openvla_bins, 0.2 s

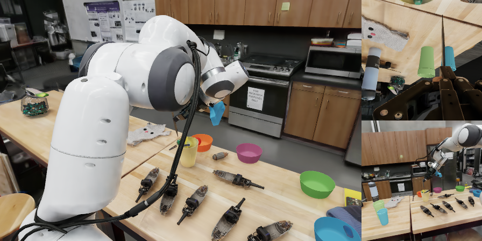R -17 -8 994, -67 48 57, -35 47 -81, 3. Camera 676, -4 -90 -43

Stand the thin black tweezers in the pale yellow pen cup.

143 129 143 128 123 125 0
